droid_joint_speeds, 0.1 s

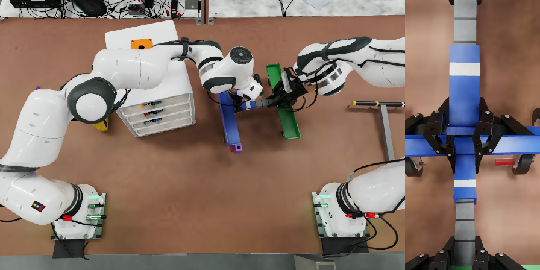R joints 7 11 12 -142 66 143 -136, 421 -279 77, -6 61 -79, 99 12 2, 30. L joints -30 60 -45 -73 43 120 5, 401 -125 81, 1 -9 -100, -99 -14 0, 39. Camera -98 20 1039, 36 0 -93, -1 -100 -1

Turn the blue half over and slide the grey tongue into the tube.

[-0.01, 0.01, 0.00, 0.01, -0.02, -0.01, 0.00, 1.00, 0.00, 0.00, -0.01, 0.00, 0.01, -0.01, -0.01, 1.00]
